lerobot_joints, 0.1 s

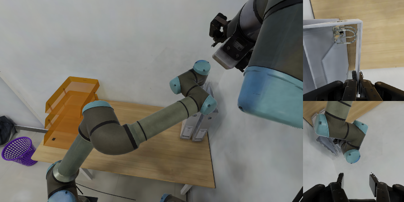R joints 74 -113 55 -80 -83 -335, 342 -227 798, 74 -6 -67, 42 82 39, 50. L joints 34 -51 43 -96 -80 -45, 607 -267 323, 27 -8 -96, 17 99 -3, 4. Camera -62 -56 986, 69 4 -73, 10 -99 4
{"right_j1.pos": 74.4, "right_j2.pos": -113.0, "right_j3.pos": 54.9, "right_j4.pos": -79.8, "right_j5.pos": -82.7, "right_j6.pos": -334.8, "right_grip.pos": 57, "left_j1.pos": 34.0, "left_j2.pos": -50.6, "left_j3.pos": 43.2, "left_j4.pos": -96.0, "left_j5.pos": -79.9, "left_j6.pos": -44.6, "left_grip.pos": 5}

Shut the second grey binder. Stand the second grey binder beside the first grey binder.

{"right_j1.pos": 74.4, "right_j2.pos": -113.0, "right_j3.pos": 54.9, "right_j4.pos": -79.8, "right_j5.pos": -82.7, "right_j6.pos": -334.8, "right_grip.pos": 57, "left_j1.pos": 34.0, "left_j2.pos": -50.9, "left_j3.pos": 44.0, "left_j4.pos": -96.6, "left_j5.pos": -79.9, "left_j6.pos": -44.6, "left_grip.pos": 0}
